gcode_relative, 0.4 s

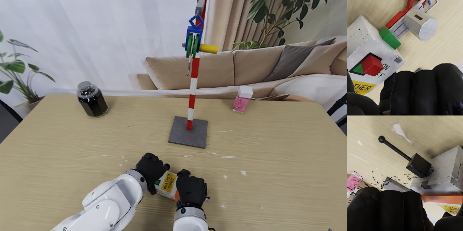R 343 -66 38, 29 14 -95, -93 30 -24, 78, tips -22 -88 213, -2 -194 208, -4 -128 129, 4 -129 100, 23 -132 101. L 389 68 46, -1 0 -100, 94 -35 0, 69, tips -42 112 201, -24 200 197, -21 139 96, -6 135 87, 10 128 81. Camera 161 -12 621, 68 1 -74, 0 -100 -1

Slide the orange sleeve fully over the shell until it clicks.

T1 G91 G1 X-0.9 Y-1.4 Z1.2 A-1.7 B0.5 C-1.1 S36.7
T2 G91 G1 X-1.7 Y-2.7 Z0.0 A-0.4 B0.2 C-0.6 S25.0
